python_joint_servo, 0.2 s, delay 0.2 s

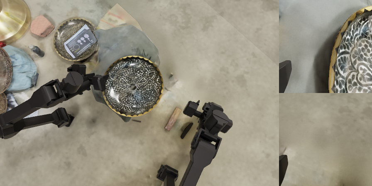R joints 1 71 75 -45 0 -1, 356 -307 299, 76 0 -65, 2 -100 1, 86. L joints -35 57 66 -48 -14 -52, 261 177 304, 77 -24 -60, 15 -83 53, 86. Camera 113 -98 1113, 19 10 -98, 46 -89 0
right.servo_j([0.010, 1.233, 1.314, -0.783, 0.006, -0.015])
right.gripper.move(0.086)
left.servo_j([-0.611, 0.988, 1.160, -0.837, -0.244, -0.912])
left.gripper.move(0.086)

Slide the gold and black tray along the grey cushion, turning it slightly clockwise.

left.servo_j([-0.766, 0.931, 1.099, -0.863, -0.296, -1.161])
